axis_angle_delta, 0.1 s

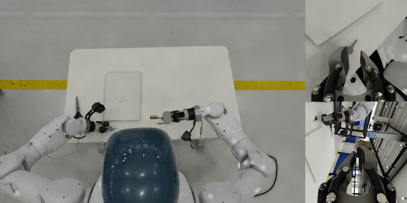R 368 -83 219, -19 98 -3, -17 0 99, 7. L 365 201 37, 17 -65 -74, -40 -73 55, 24. Camera 29 -18 1306, 36 -1 -93, 2 -100 2

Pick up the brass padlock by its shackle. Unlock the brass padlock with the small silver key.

right position: 0.0 0.0 0.0; rotation: 0.97 -0.22 -0.08 0.1; gripper: 0.0
left position: 0.1 0.5 -0.3; rotation: 0.93 0.12 0.34 0.8; gripper: 2.5
